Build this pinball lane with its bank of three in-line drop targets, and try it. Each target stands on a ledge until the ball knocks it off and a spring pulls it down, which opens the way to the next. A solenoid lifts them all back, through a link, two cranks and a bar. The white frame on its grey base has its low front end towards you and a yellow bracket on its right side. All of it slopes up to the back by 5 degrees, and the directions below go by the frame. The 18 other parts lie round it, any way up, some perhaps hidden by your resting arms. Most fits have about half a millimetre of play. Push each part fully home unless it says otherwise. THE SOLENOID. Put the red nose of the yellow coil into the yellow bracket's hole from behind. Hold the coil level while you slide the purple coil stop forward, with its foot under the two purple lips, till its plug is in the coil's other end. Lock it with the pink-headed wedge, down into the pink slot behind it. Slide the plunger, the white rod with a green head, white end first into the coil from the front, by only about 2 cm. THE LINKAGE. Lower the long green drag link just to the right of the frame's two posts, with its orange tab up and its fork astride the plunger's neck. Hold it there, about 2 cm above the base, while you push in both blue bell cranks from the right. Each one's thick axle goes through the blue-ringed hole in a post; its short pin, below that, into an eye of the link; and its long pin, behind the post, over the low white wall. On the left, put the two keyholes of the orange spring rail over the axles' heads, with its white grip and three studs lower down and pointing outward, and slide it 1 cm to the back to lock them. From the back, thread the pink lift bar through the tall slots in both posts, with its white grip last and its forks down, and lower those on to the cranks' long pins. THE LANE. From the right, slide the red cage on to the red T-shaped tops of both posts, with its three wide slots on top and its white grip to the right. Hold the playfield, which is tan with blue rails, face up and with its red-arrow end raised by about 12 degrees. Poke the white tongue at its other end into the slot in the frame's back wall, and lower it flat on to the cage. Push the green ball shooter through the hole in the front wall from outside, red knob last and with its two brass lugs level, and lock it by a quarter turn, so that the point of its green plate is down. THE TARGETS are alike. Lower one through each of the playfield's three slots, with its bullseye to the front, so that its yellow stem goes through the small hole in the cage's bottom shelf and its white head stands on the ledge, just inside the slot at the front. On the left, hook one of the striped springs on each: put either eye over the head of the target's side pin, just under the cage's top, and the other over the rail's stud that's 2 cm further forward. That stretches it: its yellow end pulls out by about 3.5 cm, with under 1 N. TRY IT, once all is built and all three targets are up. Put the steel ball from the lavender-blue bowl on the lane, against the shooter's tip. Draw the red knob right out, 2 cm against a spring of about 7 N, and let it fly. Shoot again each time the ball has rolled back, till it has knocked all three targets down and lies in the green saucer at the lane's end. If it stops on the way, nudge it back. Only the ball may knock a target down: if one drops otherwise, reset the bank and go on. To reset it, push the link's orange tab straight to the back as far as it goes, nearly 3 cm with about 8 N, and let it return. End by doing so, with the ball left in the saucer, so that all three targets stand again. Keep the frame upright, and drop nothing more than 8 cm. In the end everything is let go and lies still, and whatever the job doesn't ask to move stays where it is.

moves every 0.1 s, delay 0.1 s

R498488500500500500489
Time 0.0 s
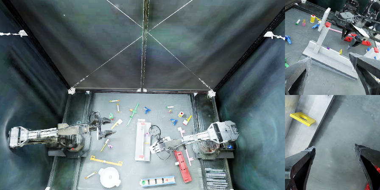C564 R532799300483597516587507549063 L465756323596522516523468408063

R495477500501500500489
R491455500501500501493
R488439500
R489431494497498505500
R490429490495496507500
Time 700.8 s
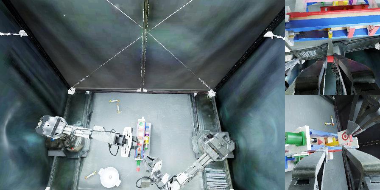C564 R508749280439539569511418556022 L502746291553585505508488599010

R501491501 L501508500
R501491500 L501508500
R501491501 L501509499
R501491501 L501509499
R501491501 L501507500
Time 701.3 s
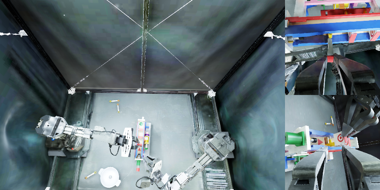C564 R508749280439538569511418556022 L502749292553585505508489599010

R501491501 L501504500
R501491500 L501502500
R501493500 L501502500
R501495500
R500496499
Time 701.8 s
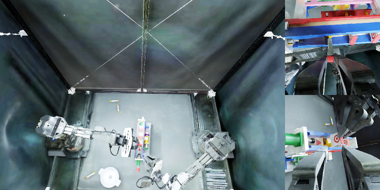C564 R508747280438538569512418556022 L502750292553585505508489599010

R500498500
hold
hold
L500502499
hold
hold
L500502499
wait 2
L501503500
L500506499
L500509499
L500510500
L500510500
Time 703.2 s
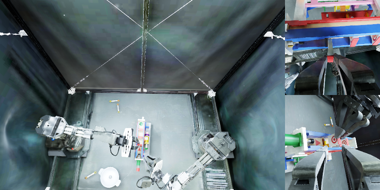C564 R508746280438538569513418556022 L502752292553585505508489599010

L500509501
L501507501
L500505500
L500503500
L500502500
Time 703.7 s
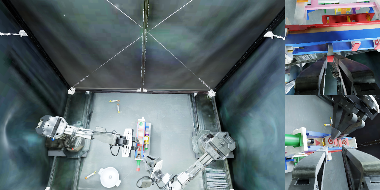C564 R508746280438538569513418556022 L502754292553585505508489599010

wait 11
L501502501
L501504500
L501505500
L500505501
L500505501
L500505502
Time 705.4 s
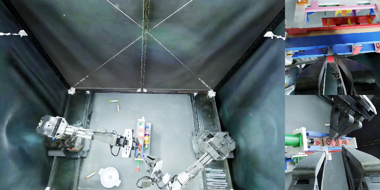C564 R508746280438538569513418556022 L502756292553585505508489599010

L500504501
L500503501
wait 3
L500501501
L500502500
L500503499
